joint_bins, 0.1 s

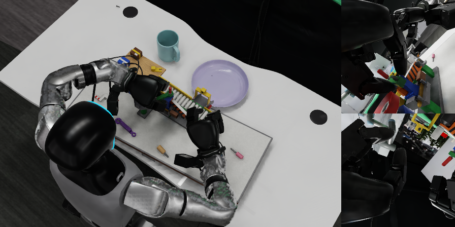R joints -38 -57 73 4 -55 27 -64, 347 -90 192, 86 30 -42, -1 81 58, 21, tips -9 69 131, -7 100 128, -48 45 62. L joints -57 49 -62 18 81 -31 50, 340 55 167, 66 -28 -70, 40 92 1, 21, tips 6 -75 130, 7 -98 129, -40 -46 63. Camera -286 -384 1383, 42 27 -86, 55 -84 0

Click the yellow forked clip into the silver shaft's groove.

128 128 128 128 128 128 128 66 128 128 128 128 128 128 128 128 128 128 128 128 127 128 128 128 70 128 128 128 128 128 128 128 128 128
